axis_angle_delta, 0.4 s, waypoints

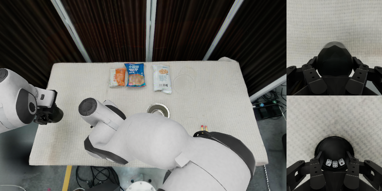R 394 223 25, 4 -2 -100, -55 -83 0, 46. L 402 469 145, -1 1 -100, -100 -9 1, 68. Camera 208 24 882, 41 3 -91, 10 -99 1

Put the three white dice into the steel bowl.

right position: -0.4 0.2 0.0; rotation: 0.43 0.90 -0.06 1.9; gripper: 4.1
left rotation: 0.45 0.86 0.25 0.2; gripper: 2.8
